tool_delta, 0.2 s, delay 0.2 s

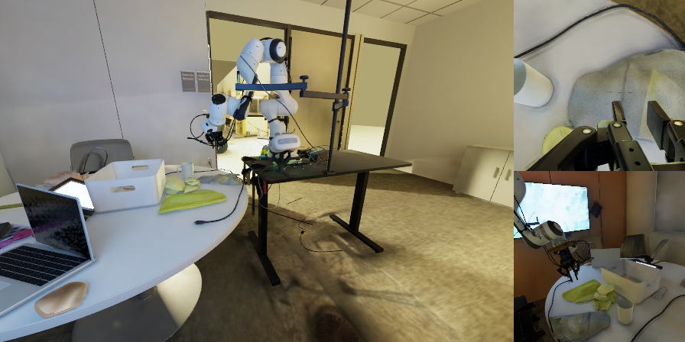R -257 199 1153, -22 78 59, 96 29 -3, 25. Camera 445, 0 30 96, 100 0 0

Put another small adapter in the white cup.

R536611403514502454499
